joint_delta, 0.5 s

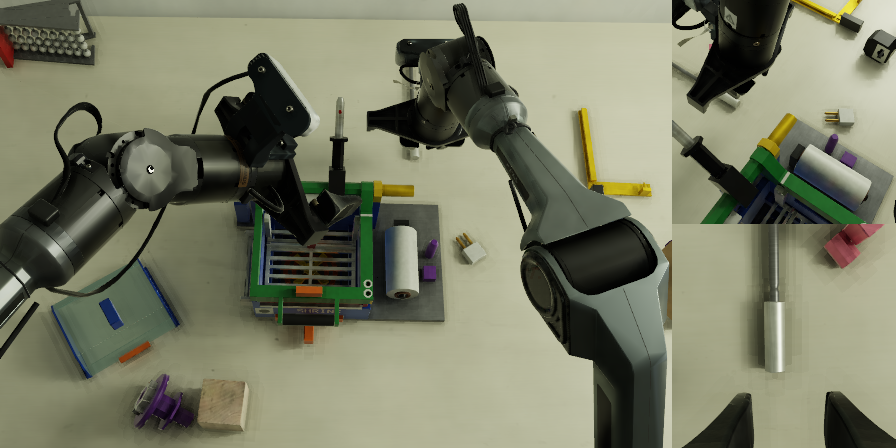R joints 21 133 -111 -6 62 22, 487 -145 69, 22 -2 -98, 0 -100 2, 32. L joints -33 92 -73 -40 36 51, 336 -2 257, 40 -66 -64, -84 -54 3, 99. Camera 3 2 849, 42 -3 -91, 0 -100 4

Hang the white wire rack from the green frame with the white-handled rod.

R500499494504488506501 L500500500500500500501
